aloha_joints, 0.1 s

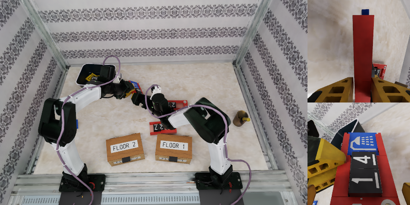R joints 42 114 53 48 2 46, 401 43 111, 75 62 -24, 32 -66 -68, 90. L joints -17 106 74 -18 28 -52, 433 92 121, 41 -61 -68, 23 -65 73, 16. Camera -167 -41 893, 56 2 -83, -1 -100 -3
[-0.304, 1.851, 1.296, -0.306, 0.497, -0.900, 0.17, 0.729, 1.996, 0.917, 0.829, 0.032, 0.804, 0.97]

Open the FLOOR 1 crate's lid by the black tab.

[-0.276, 1.792, 1.281, -0.367, 0.528, -0.858, 0.00, 0.728, 1.922, 0.823, 0.793, 0.022, 0.799, 0.97]
